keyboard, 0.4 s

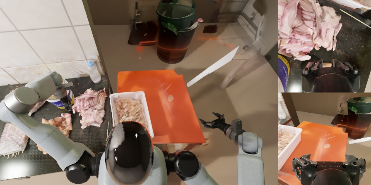R 424 963 401, -35 59 73, 91 3 41, 102. L -471 1055 464, 9 97 -24, 40 -26 -88, 30. Camera 1201, 0 86 51, 100 0 0

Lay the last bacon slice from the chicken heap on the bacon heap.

L> a49 f3 s25 i1 q16 j1 z5
